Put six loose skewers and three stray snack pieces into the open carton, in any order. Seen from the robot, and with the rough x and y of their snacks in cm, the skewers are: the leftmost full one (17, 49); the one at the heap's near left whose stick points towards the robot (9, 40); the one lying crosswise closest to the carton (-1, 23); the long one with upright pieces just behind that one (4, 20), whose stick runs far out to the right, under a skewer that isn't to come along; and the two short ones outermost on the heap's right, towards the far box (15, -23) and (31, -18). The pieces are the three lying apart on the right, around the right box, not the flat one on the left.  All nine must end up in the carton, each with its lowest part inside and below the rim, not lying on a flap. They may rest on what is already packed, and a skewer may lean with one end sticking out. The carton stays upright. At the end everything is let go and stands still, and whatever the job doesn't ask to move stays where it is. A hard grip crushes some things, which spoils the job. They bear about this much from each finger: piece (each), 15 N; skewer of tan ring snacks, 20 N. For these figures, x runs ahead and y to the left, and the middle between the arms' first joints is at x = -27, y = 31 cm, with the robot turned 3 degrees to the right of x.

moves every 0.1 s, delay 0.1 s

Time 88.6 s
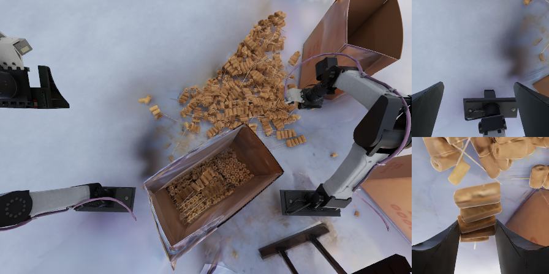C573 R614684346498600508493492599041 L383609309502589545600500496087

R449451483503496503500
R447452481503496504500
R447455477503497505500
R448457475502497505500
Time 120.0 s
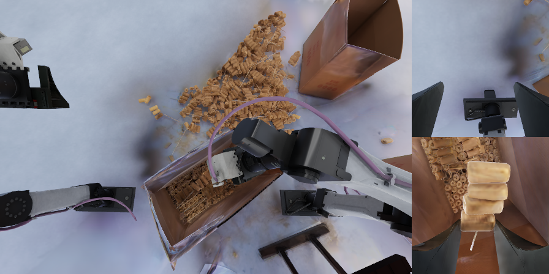C573 R517632268455589495470490595039 L383609309502589545600500496087

R492544500500491494500
R492546500500490495500
R494552500500489494500
R495545499499491494500
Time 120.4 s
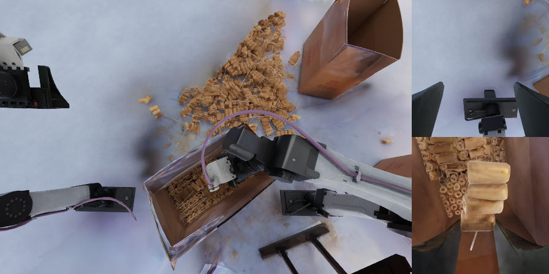C573 R516644267460591493461490591039 L383609309502589545600500496087

R497544497499491495500
R497543497499491496500
R499545496499491495500
R500542496498492495500
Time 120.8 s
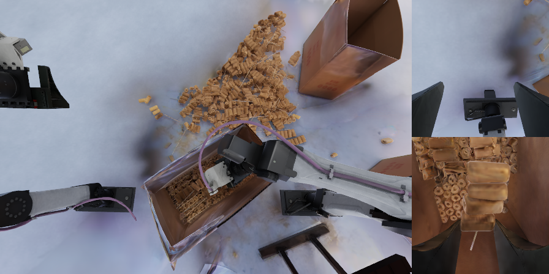C573 R516656267464593491453490588039 L383609309502589545600500496087

R499530496498494496500
R499525496498495497500
R497524496498496498500
R499526496498496497500
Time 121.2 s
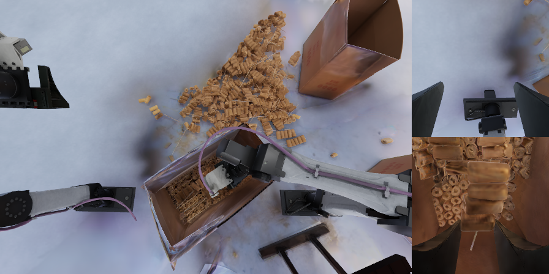C573 R517663266466594489447491585039 L383609309502589545600500496087

R500525496498496496500
R499523496498497497500
R499521496498497498500
R499521496498497497500
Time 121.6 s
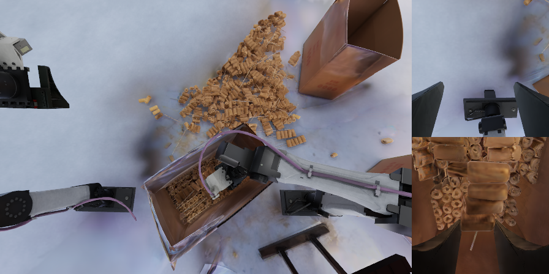C573 R517667266468594488445491583039 L383609309502589545600500496087

R500521497498497497500
R499520497498498497500
R499517497498499497500
R498514498498499498500
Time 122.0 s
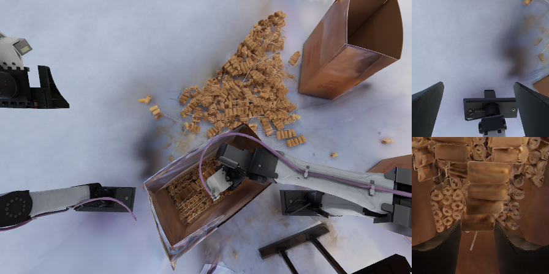C573 R518670265469594488443492582039 L383609309502589545600500496087

R498513499498499498500
R499513499498500498500
R499513499497500498500
R500510498497500498500
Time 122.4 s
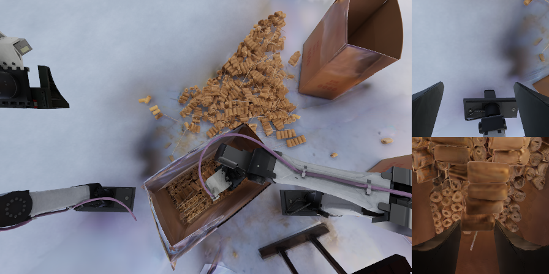C573 R518671265469594487442492581039 L383609309502589545600500496087

R499506499
R499502500
hold
hold
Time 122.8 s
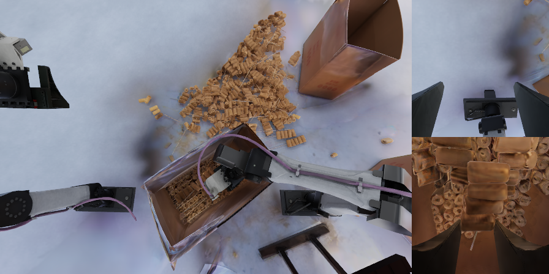C573 R518673264471595485442495581039 L383609309502589545600500496087

hold
hold
hold
R500500501501500500516
R500500500501500500516
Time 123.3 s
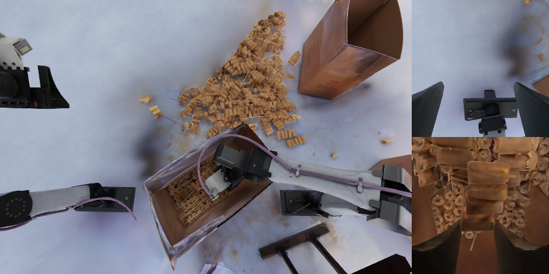C573 R517673264471594485442495581041 L383609309502589545600500496087

R500500500501500500511
hold
hold
hold
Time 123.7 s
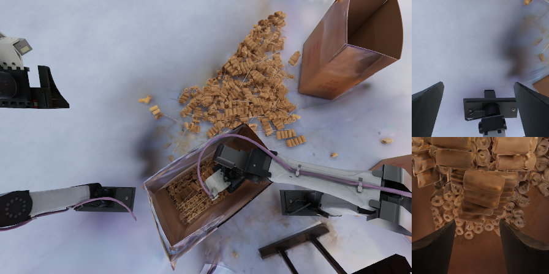C573 R517673264470594485442495581054 L383609309502589545600500496087

R500486503501502500500
R498473505501503501500
R495452508502505503500
R489435512504506507500
R489423515506508510500
R492418517506510511500
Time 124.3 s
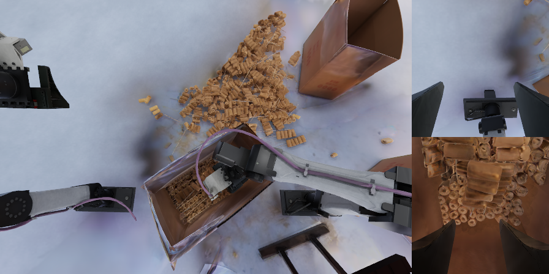C573 R518663265473595485443496582054 L383609309502589545600500496087

R495440513505508508500
R496464510504506506500
R500483505502504503500
R501487504501503502500
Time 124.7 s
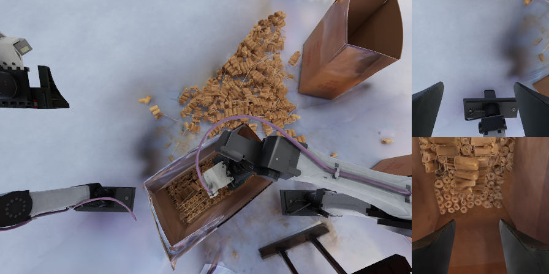C573 R516648268466594490448490585054 L383609309502589545600500496087

R501487504501503502500
R500487504501503503500
R499488504502502503500
R499490502502501502500
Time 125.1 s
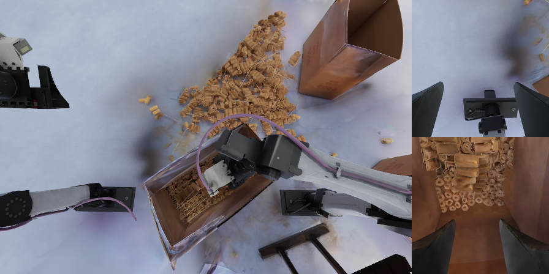C573 R516648268466594491450491586054 L383609309502589545600500496087

R499492501
R500496500
hold
hold
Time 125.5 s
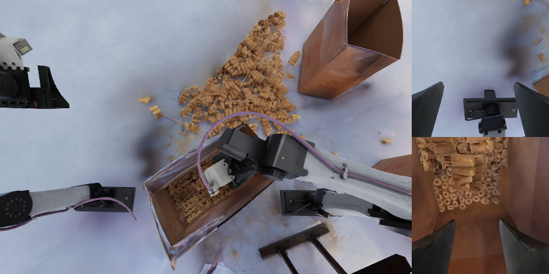C573 R516645269465593492451488586054 L383609309502589545600500496087

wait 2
R505478504500503502500
R510455509501507503500
R516438516502511506500
R521434520503514507500
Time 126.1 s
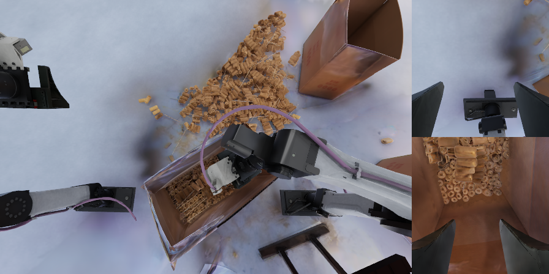C573 R519637270465593493454489588054 L383609309502589545600500496087

R534446524502517505500
R543458527501518503500
R543475526500517501500
R539486523500514500500
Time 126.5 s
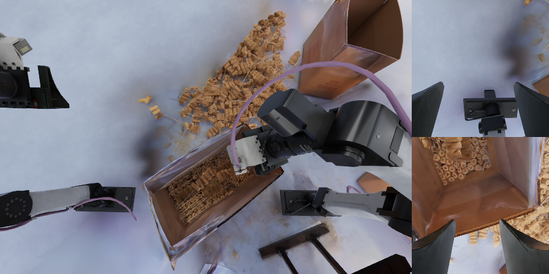C573 R532618277460592502472486595054 L383609309502589545600500496087

R536494520499512499500
R525498516499508499500
R525500515499507499500
R529503515499507498500
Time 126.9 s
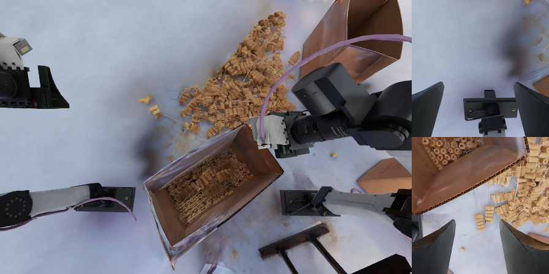C573 R544615284462592508488486598054 L383609309502589545600500496087

R536504517499508498500
R527505512498505498500
R528510511497505497500
R530514513496506496500
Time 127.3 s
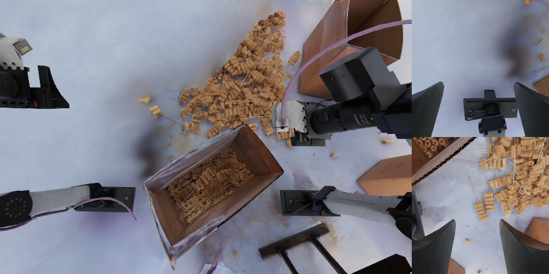C573 R555613290464592514499485599054 L383609309502589545600500496087

R536516514495508496500
R527514510496505497500
R528514509496504497500
R531515510496505497500
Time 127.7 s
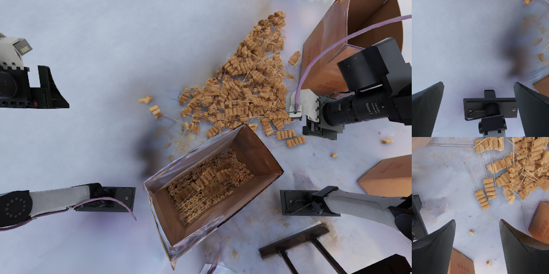C573 R566615295469594516510486599054 L383609309502589545600500496087

R537517512495507497500
R527516508495504498500
R528516508495504498500
R531517509495505498500
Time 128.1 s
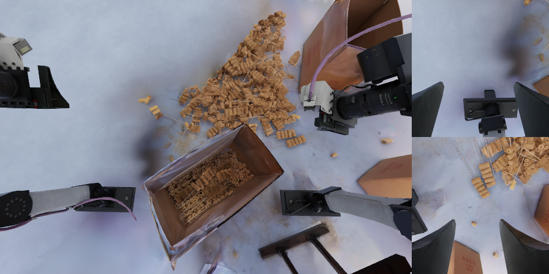C573 R578617299473595519520487597054 L383609309502589545600500496087

R537519510494507497500
R527518508494504498500
R528520508494504498500
R532523510493505498500
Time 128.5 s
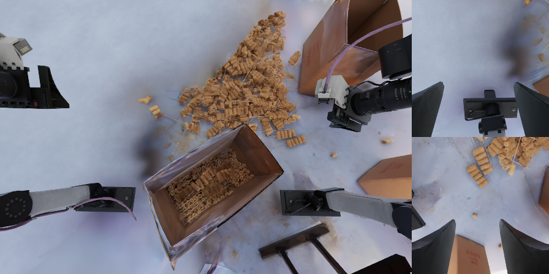C573 R589619302477595521530487595054 L383609309502589545600500496087

R538525511492506497500
R529523510493504498500
R530523510493504498500
R534523511494505498500
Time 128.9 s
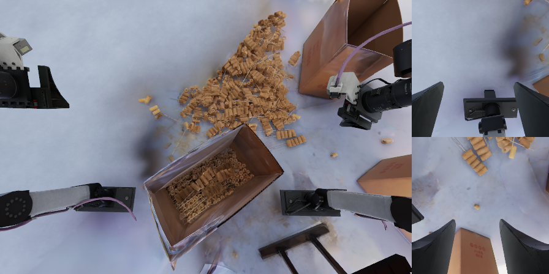C573 R601622304481596519538489592054 L383609309502589545600500496087

R541524513494506497500
R532522511495504498500
R532522510495504498500
R535522510495505498500
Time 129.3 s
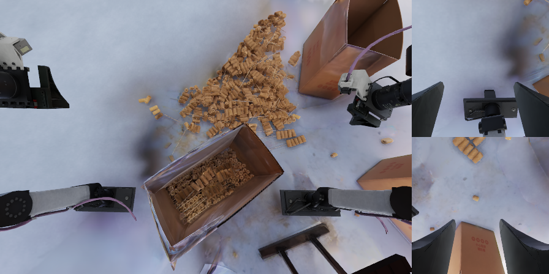C573 R612625307485597519547490588054 L383609309502589545600500496087

R542524511495507498500
R533521510495504499500
R533519509496504499512
R536518510497505498512
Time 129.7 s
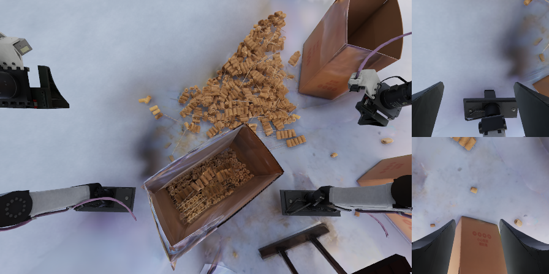C573 R623630308488598516554493584056 L383609309502589545600500496087

R544519512498507498507
R535518510498504498500
R535519509498504498500
R537519509498505498500
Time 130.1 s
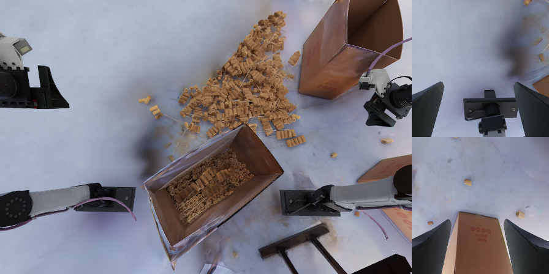C573 R635633310492598516561492579065 L383609309502589545600500496087

R544521509497507498500
R535520507497505499500
R535520507498504499500
R538520507498505499500
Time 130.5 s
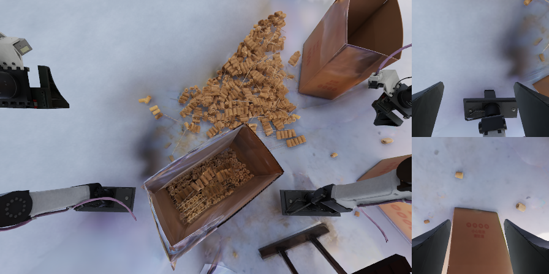C573 R646637311495599516568491573066 L383609309502589545600500496087

R545523507498506498500
R536522505498505499500
R535523504498504499500
R537522505498505498500
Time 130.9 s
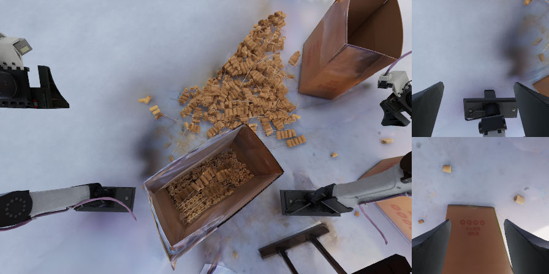C573 R658641312499599516573490567066 L383609309502589545600500496087

R544525505498506498500
R535525503498505499500
R535525501498505499500
R537525502499506499500
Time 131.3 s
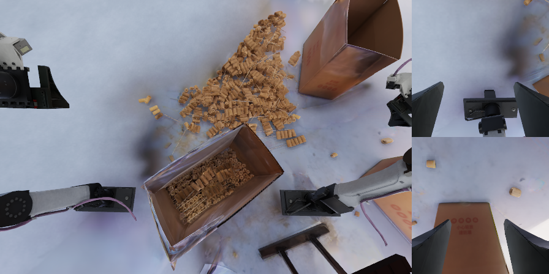C573 R669645313503599516578488562066 L383609309502589545600500496087

R544528502499507499500
R535527500498505500500
R534529500498505499500
R536528501499506498500
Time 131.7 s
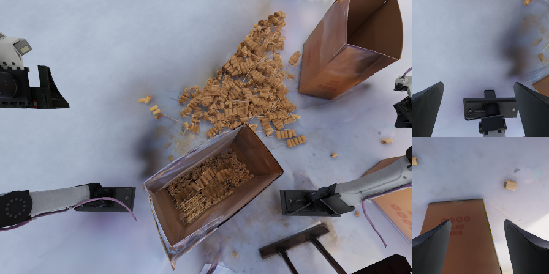C573 R681650313506598517582486555066 L383609309502589545600500496087

R542531500499507498500
R533530497498506500500
R533532497498507500500
R535532498499507499500
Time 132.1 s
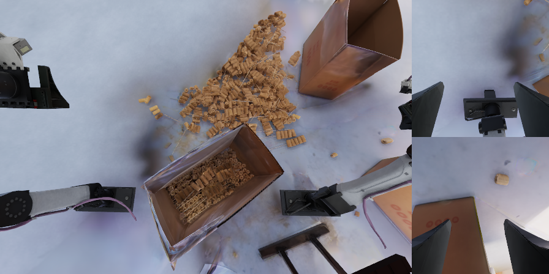C573 R692655312510598517585483549066 L383609309502589545600500496087

R540535498500508498500
R531533495499507500500
R530535494498507500500
R533536496499507499500
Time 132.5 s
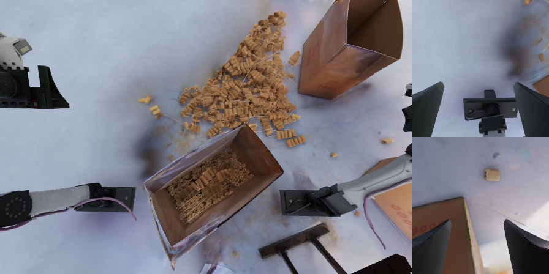C573 R703661312515597517588479543066 L383609309502589545600500496087

R537541496500508498500
R528538494499507500500
R525541492499506500500
R525541495500506499500
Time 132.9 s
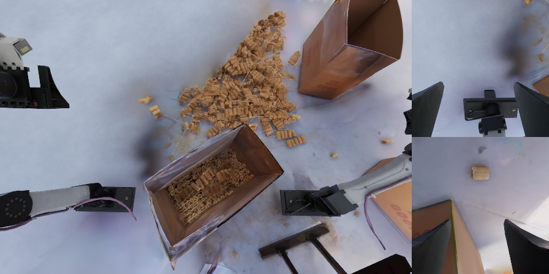C573 R713668311519597517590476536066 L383609309502589545600500496087

R524542495499506500500
R520544492498505502500
R513535494498504502500
R509532496
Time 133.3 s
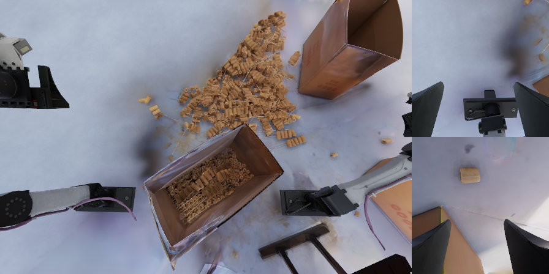C573 R720676310522596517591473531066 L383609309502589545600500496087

R507529499
R505531499
R503533497
R501535495498501503500
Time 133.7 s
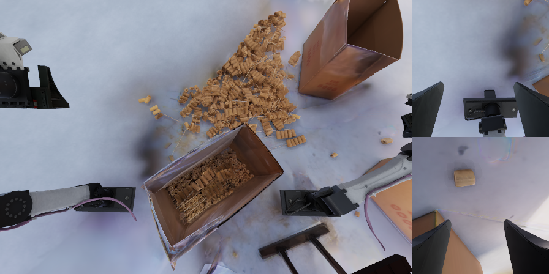C573 R722678310525595518591471530066 L383609309502589545600500496087

R499538494497501504500
R497539492497501505500
R497539492497501505500
R496538492497501505500
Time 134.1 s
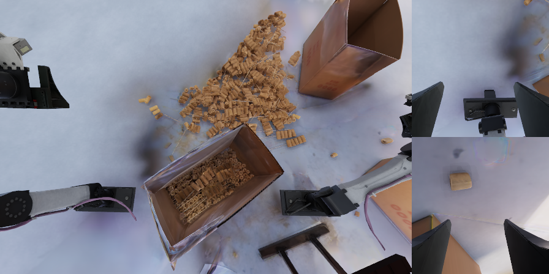C573 R724680311526595519591469529066 L383609309502589545600500496087

R495535492496501505500
R494533493496501506500
R495531493497501505500
R495530494497501505500
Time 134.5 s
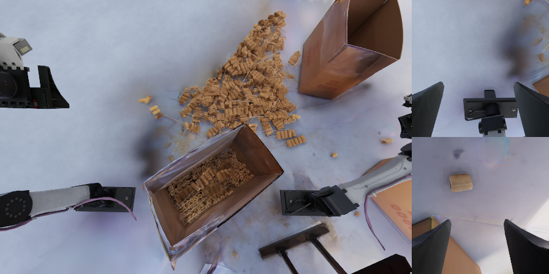C573 R724681310526595519591469529066 L383609309502589545600500496087

R495528494497501505500
R495528494497501505500
R496525494497500504500
R497517495498500503500
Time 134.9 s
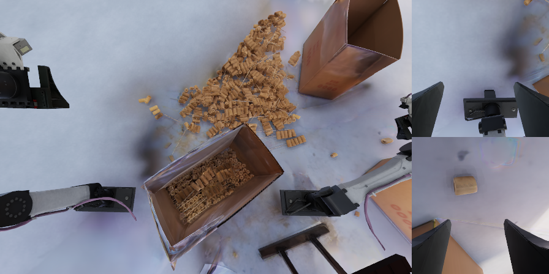C573 R723686310524596517592472529066 L383609309502589545600500496087

R499507498
hold
hold
hold
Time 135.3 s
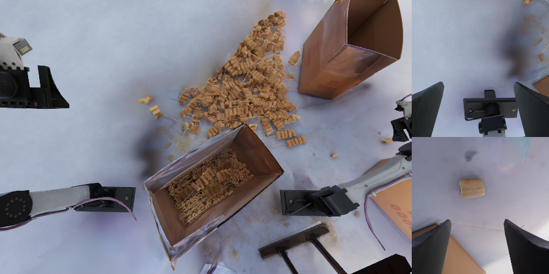C573 R722689309522596516592474529066 L383609309502589545600500496087

hold
R502510498499500501500
R504521496499501502500
R505528496498501502500
R507526498499501502500
R509515502
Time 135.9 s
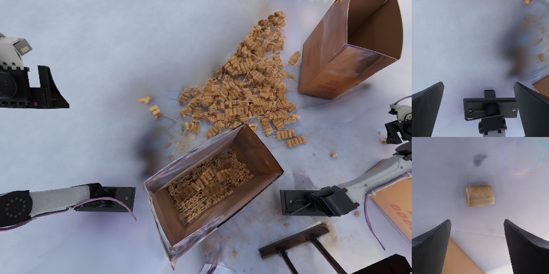C573 R722698307518598513594479529066 L383609309502589545600500496087

R509507504
R507504504501500498500
R508504504
R507505504
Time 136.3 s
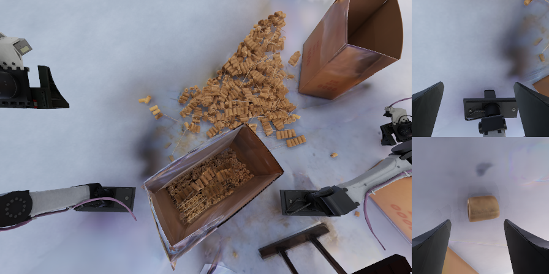C573 R722703307517598512594480528066 L383609309502589545600500496087

R507504504501500499500
R507500504
R506499503
R504500502
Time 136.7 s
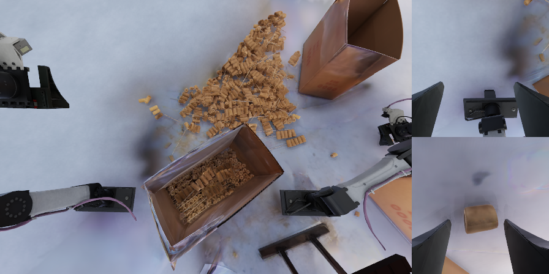C573 R724706308517598513594479528066 L383609309502589545600500496087

R503500502
R502501503
R502502504500499500500
R502501504
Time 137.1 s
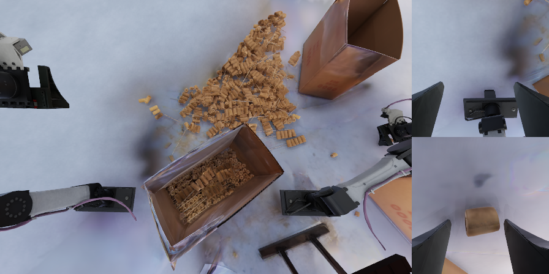C573 R724707308517598513594480528066 L383609309502589545600500496087

R501501503
R500501503
R499501502
R499501502
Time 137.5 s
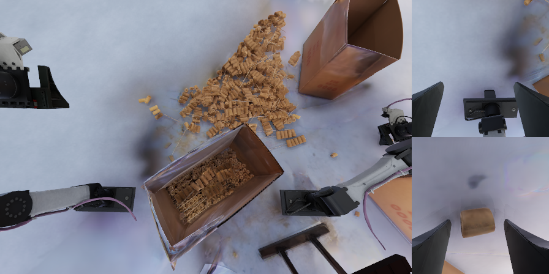C573 R725707308518597513594479528066 L383609309502589545600500496087

R498502502
R499502502
R499501502
hold
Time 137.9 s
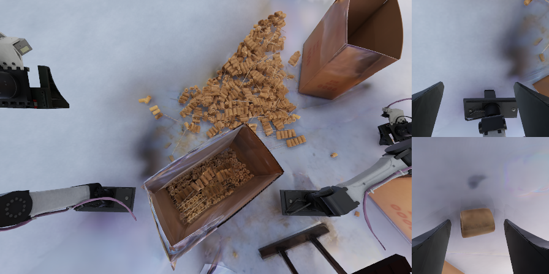C573 R725707308518598513594479528066 L383609309502589545600500496087

hold
R500501500500500500495
R500501500500500500495
R499501500500500500494
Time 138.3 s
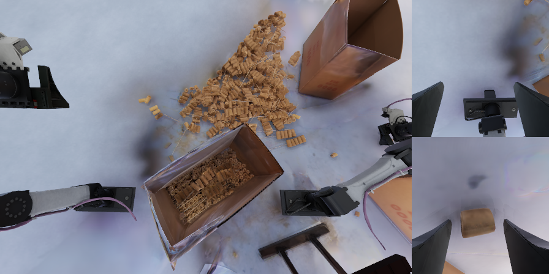C573 R725707308518598513594479528063 L383609309502589545600500496087

R499501500500500500494
R499501499500500500494
R500500500500500500494
R499501499500500500494
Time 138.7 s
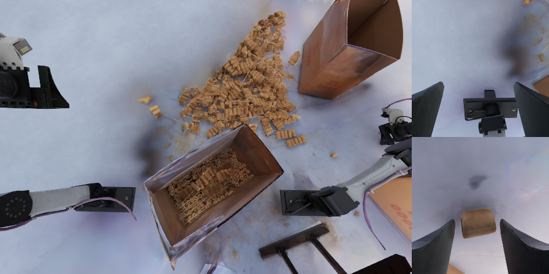C573 R724708308517598513594480528054 L383609309502589545600500496087

R500500500500500500494
R499500500500500500494
R500500500500500500494
R500500500500500500494
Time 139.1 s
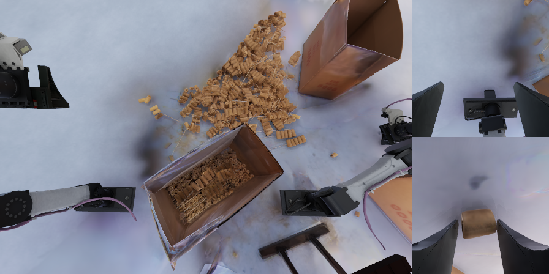C573 R724708308518598513594480528046 L383609309502589545600500496087

R500499500500500500494
R500499500500500500494
R500499500500500500494
R500499500500500500494
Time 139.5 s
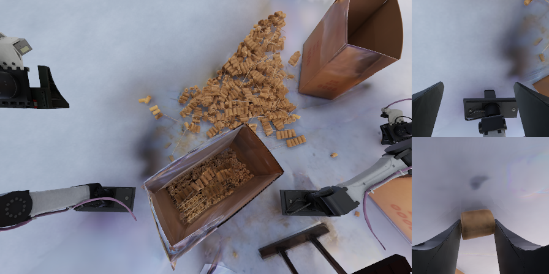C573 R724708308517598512594480528038 L383609309502589545600500496087

R500499500500500500494
R500499500500500500495
R500499501500500500495
R500495500500500500507
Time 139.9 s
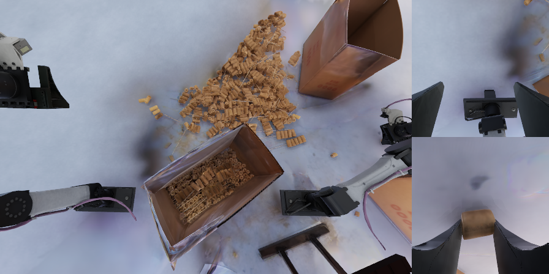C573 R724708308517598512594480528036 L383609309502589545600500496087

R500491500
R500482500
R500473500
R487461505500497501500
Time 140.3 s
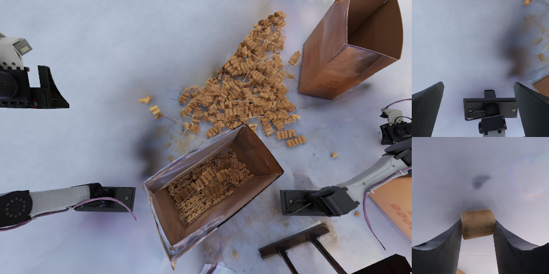C573 R723708307516598511594481529036 L383609309502589545600500496087

R476449512500494501500
R463436518500491501500
R456427524502488500500
R451427523502488500500
